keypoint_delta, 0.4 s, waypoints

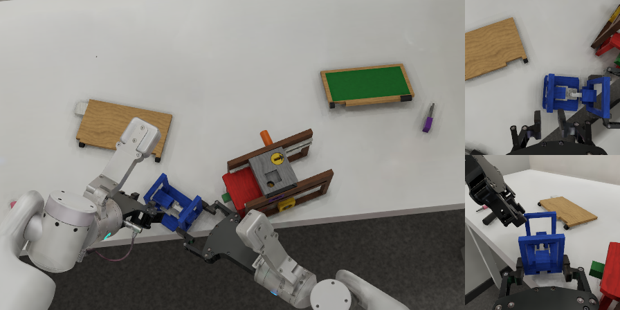R -59 1026 313, -80 17 57, 58 2 81, 51. L -145 985 330, 23 87 44, 89 -1 -46, 23. Camera 1060, 0 92 39, 100 0 0

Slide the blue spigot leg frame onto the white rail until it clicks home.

R500500500525501534477499467 L491507503507498491521498497
